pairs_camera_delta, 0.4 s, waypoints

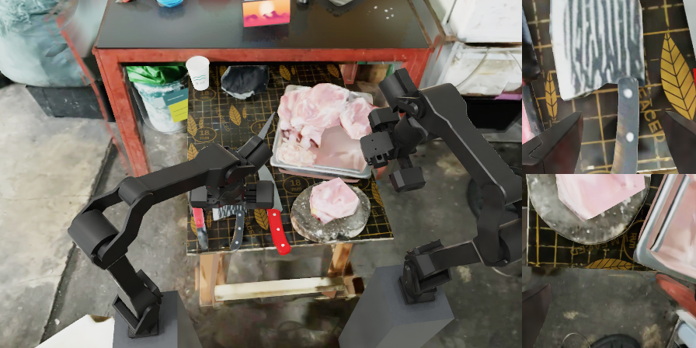R 276 -26 926, -9 39 91, -22 -90 37, 85. L -64 69 993, 0 32 95, 100 2 0, 46. Camera 941, 0 -60 -80

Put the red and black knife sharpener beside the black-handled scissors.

R: position x=+0 y=+0 z=+0 grip=-1 | L: position x=-96 y=+0 z=+2 rotation rx=+3.8 ry=-9.1 rz=-11.7 grip=+1
